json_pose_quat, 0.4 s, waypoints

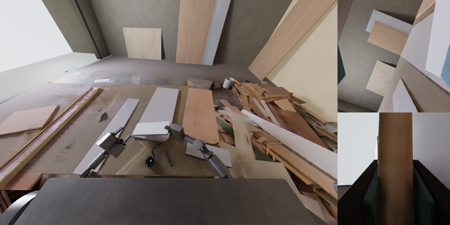R 514 8 137, 61 76 -24, -7 -25 -97, 17. L 446 306 178, 88 -47 6, -13 -36 -92, 81. Base. Camera 74 0 754, 71 -1 -71, 0 -100 1
{"right": {"position": [0.514, 0.008, 0.137], "rotation": [0.570, -0.755, 0.223, -0.235], "gripper": 0.017}, "left": {"position": [0.446, 0.306, 0.178], "rotation": [0.246, -0.458, 0.510, -0.685], "gripper": 0.081}, "base": [0.000, 0.000, 0.000]}

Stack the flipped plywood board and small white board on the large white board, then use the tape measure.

{"right": {"position": [0.526, 0.030, 0.108], "rotation": [0.559, -0.756, 0.230, -0.250], "gripper": 0.032}, "left": {"position": [0.495, 0.347, 0.179], "rotation": [0.211, -0.643, 0.359, -0.642]}, "base": [0.000, 0.000, 0.002]}
